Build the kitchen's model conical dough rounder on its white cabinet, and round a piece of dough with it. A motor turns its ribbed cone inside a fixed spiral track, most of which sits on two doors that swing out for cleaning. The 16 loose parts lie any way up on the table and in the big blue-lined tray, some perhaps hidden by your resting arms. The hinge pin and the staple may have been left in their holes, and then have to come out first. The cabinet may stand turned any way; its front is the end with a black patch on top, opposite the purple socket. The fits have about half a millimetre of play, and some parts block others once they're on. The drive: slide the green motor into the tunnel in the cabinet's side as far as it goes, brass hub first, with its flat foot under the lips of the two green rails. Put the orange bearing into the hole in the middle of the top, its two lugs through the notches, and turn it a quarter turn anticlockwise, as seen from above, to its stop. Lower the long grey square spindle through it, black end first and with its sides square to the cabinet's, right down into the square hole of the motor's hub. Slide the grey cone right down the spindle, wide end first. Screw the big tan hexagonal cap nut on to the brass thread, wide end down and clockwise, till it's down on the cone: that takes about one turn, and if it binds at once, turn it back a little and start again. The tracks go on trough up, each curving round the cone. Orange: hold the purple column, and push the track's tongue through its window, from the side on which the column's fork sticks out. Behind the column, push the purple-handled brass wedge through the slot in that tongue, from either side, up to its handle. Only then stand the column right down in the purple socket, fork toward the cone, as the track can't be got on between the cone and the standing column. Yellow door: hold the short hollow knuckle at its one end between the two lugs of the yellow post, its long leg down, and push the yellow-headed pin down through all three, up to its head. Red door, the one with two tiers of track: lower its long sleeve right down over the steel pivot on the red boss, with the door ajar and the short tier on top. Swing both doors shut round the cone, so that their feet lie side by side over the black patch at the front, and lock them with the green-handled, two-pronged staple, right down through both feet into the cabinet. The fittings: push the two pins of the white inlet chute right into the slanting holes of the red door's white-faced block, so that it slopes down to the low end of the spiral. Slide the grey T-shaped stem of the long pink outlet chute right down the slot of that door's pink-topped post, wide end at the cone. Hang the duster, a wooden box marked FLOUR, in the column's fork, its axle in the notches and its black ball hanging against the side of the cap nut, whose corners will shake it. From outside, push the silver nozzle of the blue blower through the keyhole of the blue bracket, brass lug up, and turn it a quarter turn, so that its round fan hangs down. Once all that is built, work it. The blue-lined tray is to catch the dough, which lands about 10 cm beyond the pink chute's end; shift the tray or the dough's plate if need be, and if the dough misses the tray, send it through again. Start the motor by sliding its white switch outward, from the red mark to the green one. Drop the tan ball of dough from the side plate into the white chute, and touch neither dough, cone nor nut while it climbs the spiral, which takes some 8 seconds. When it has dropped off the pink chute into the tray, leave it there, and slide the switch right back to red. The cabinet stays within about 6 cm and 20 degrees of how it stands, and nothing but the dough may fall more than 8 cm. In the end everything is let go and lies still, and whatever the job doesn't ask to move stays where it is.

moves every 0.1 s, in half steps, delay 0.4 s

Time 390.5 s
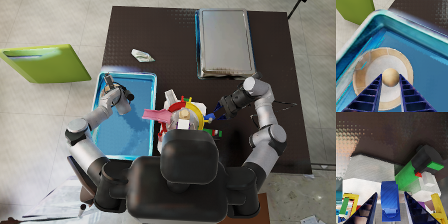C570 R562806354452586483532499405046e599734304 L417814397469573561590502543030e407733305

R506490477501512492495e550484461 L563470485498530496500
R502492476501510492500e545480465 L561470486498530496500
R505500471499510490500 L561466488500530498500
R501502472501510492500 L563468485500530498500
R499502474501510492500 L563468485500530496500
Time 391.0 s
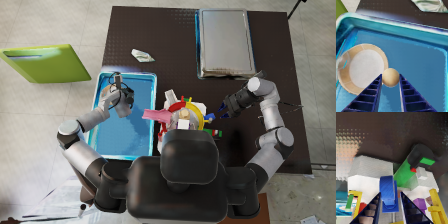C570 R565800353455588487525499403033e605732300 L432807392489575565599501515030e401727302

R497502474501512492500 L561468486500530496500
R497502474501512492500 L559468488500530498500
R497504474501512492500 L561468488502530498500
R495506474503512492500 L561468486502530498500e500494500
R497506472503512492500 L561470484502530498500e500496502
